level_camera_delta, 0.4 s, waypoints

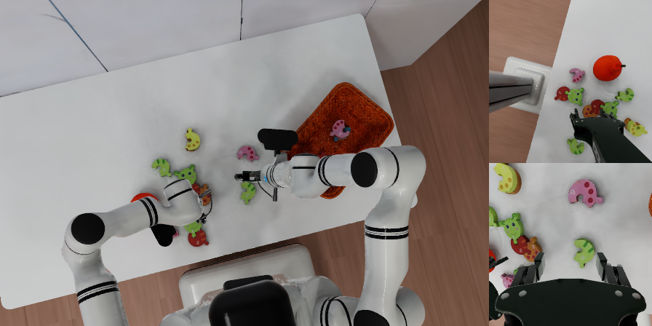R 22 1300 136, -32 95 6, 95 32 -2, 61. L -127 1345 64, 0 100 0, -47 0 88, 63. Camera 1417, 0 99 13, 100 0 0

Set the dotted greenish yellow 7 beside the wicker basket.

R439516540530457504501 L500500501500500500501
